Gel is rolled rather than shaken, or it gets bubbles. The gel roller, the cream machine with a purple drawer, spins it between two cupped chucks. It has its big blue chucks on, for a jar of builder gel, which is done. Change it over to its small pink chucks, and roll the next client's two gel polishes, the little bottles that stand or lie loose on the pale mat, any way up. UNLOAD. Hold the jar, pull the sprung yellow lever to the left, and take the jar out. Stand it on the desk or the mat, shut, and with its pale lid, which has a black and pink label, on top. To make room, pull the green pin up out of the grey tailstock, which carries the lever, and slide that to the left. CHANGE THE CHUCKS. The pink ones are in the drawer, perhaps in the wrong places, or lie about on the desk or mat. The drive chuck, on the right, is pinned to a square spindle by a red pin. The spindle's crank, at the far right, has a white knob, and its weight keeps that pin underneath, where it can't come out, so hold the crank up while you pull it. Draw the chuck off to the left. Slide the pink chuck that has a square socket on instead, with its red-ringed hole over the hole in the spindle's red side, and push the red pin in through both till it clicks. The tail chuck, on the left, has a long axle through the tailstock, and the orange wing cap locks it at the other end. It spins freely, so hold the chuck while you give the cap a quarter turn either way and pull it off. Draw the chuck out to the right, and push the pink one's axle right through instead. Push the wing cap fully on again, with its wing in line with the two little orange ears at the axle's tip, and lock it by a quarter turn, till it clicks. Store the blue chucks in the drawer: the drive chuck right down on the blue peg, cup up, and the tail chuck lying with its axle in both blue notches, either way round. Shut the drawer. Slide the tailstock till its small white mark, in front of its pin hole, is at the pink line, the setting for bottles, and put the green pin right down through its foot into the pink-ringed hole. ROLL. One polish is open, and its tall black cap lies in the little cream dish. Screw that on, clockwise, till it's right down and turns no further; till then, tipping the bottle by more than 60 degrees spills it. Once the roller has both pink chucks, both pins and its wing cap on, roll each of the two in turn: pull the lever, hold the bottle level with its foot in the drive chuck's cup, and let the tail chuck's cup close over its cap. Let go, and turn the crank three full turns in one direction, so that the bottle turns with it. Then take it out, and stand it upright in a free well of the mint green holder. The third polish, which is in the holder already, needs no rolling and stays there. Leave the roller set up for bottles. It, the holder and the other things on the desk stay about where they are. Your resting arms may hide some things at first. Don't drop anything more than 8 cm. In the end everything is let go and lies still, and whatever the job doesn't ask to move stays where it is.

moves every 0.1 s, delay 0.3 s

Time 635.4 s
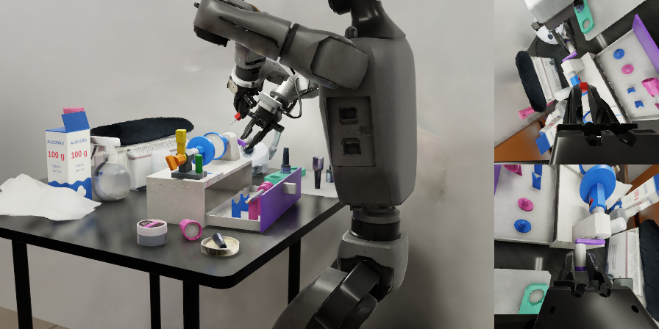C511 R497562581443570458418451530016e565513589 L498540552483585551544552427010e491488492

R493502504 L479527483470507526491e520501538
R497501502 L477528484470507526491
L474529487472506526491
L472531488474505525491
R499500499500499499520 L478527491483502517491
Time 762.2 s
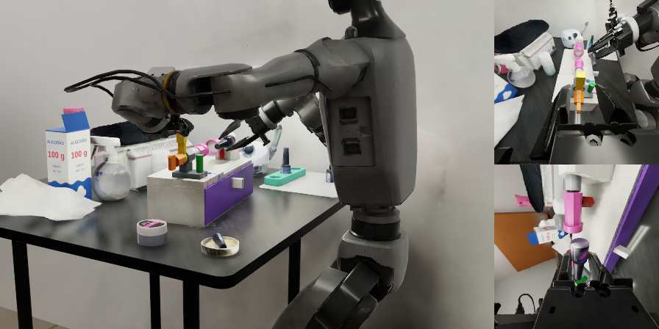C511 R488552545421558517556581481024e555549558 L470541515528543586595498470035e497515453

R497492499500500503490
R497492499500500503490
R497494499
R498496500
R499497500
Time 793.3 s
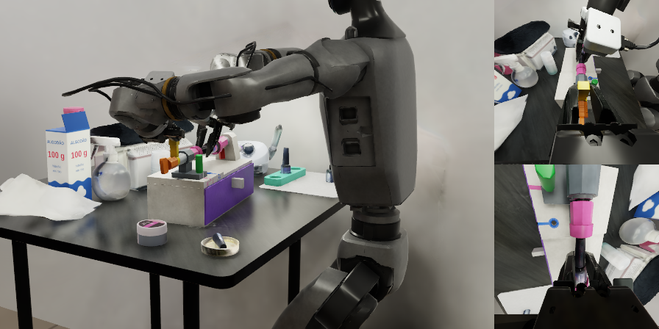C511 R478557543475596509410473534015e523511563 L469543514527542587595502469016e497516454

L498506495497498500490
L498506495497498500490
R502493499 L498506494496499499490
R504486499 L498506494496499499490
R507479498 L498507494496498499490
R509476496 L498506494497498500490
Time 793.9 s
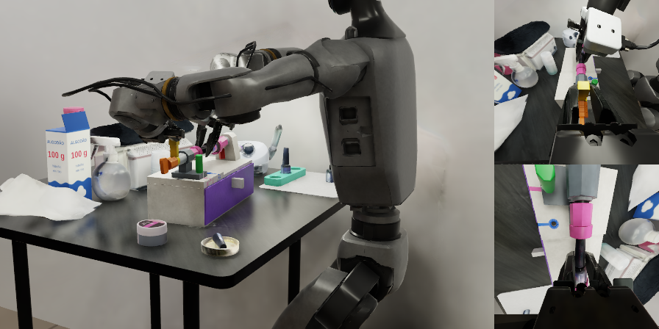C511 R478556543474596510410472534015e523510563 L469543514527542587595503469016e497516454

R509479496 L498506494497499500490
R507485497 L498506494497499500490
R504492498 L498506494497498500490
R502497499 L498506494497498499490
L498506494497499499490
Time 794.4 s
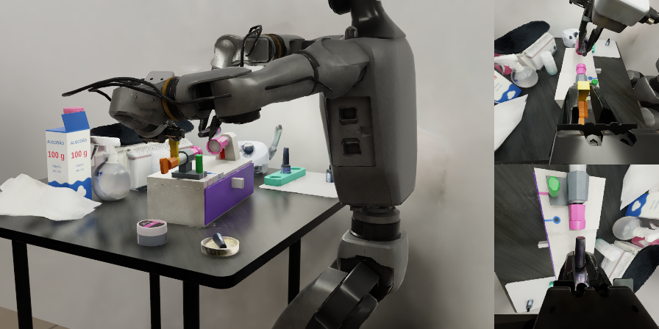C511 R480547543474596511410472534015e523504563 L469543514527542587595502469016e497516454

L498507494496499499490
L498507494496499500490
L498506495497498500490
L498506495497498500490
L498506494497499499490
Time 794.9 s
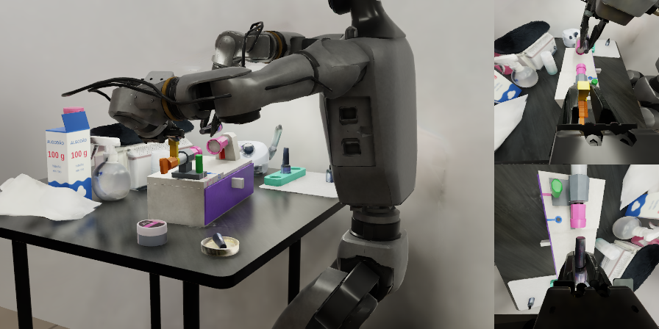C511 R481546542474596510410472534015e523503564 L469543514527542587595502469016e497516454

L498506494496499499490
L498506494496498499490
L498507494496498500490
L498506494497498500490
L498506494497499500490
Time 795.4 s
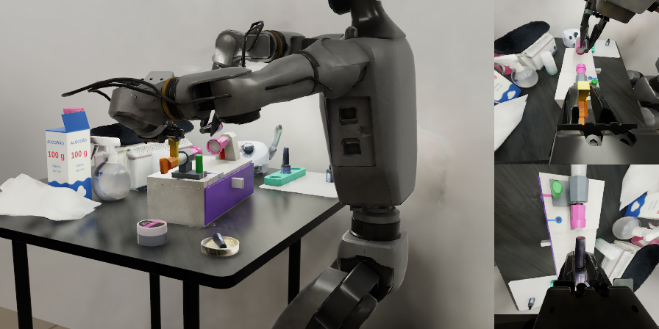C511 R481546542474596510410472534015e523503564 L469543514527542587595502469016e497516454

L498506494497499500490
R495495516497500509490 L499506497496498499490
R489491532495501517490 L500505501496498500490
R483485549491502529490 L502504506496498499490
R481481551488502535490 L503504508496499500490
R486479552485506538490 L503503509496499500490
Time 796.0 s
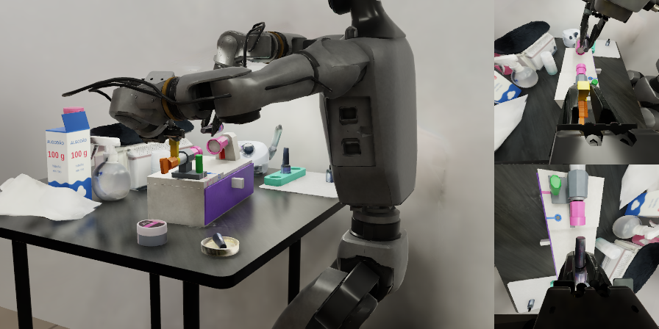C511 R480546549468595507413468538015e529507569 L469543515527542587595502470016e497516454

R489477547483507539490 L504502510497499500490
R497480543481510538490 L502502508497499500490
R503482540480513537490 L501502506
R511485535479517535490 L500502502
R517488534479519533490 L499502500
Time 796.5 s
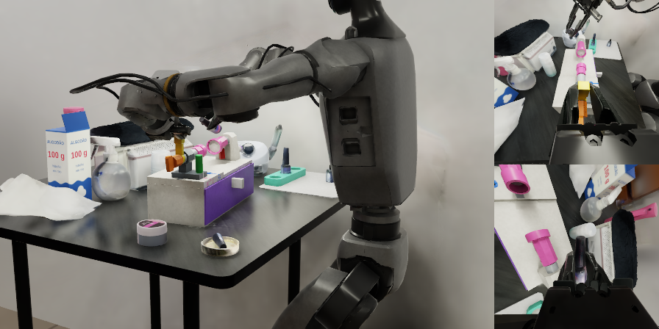C511 R478547574429570494442447562015e552524582 L471543519526544586596501471016e496516454

R524494529480522531490 L498502498
R529497527481524529490 L498502498
R535503522482526527490 L498502498498499501518
R539505519483526526490 L498502498498499501518
R543510514484528525490 L497497492499500501513
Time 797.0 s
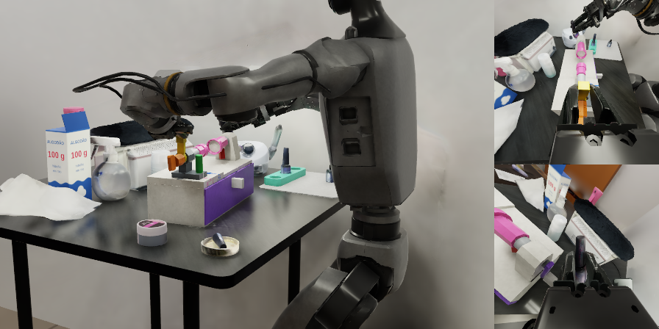C511 R488550590406535507491459591015e574541573 L471543520526544586596500471016e496516454

R545513512484529524490 L496492486
R546520508486528521490 L494490483
R545522505488527519490 L494489485
R528519501493516512490e498504468 L497492492
R511515498498506506490e494503485 L499495497
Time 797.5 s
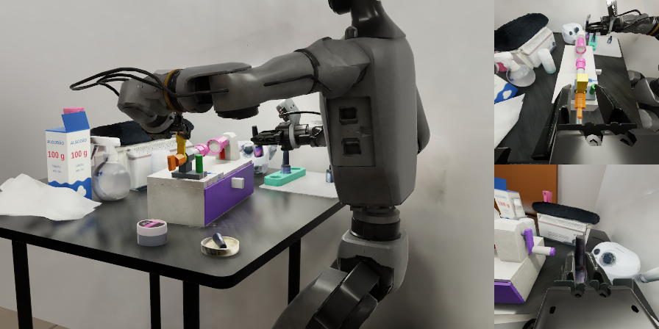C511 R508559598411511545544490589015e586549552 L470543516525548584596500471033e497514453

R501508496 L499497500
R498503493 L500498500
R497499493 L500498501
R497498493 L500498501
R497498493
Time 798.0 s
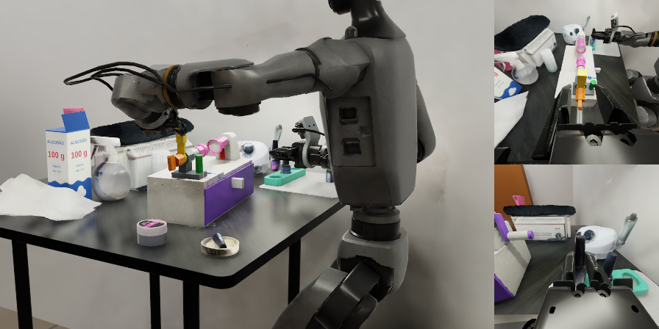C511 R516566600419506559559500581015e586550543 L469541513525547584596500471033e497514453

R497498493
R498499493
R498499495
R499499497
hold
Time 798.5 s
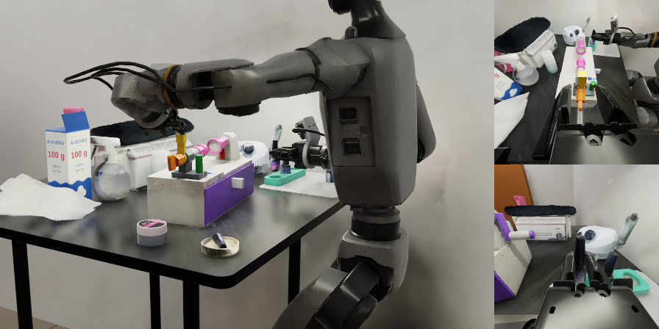C511 R515566599419505558558500581015e586550542 L469540514525546585596501471033e497514453

hold
hold
hold
hold
hold
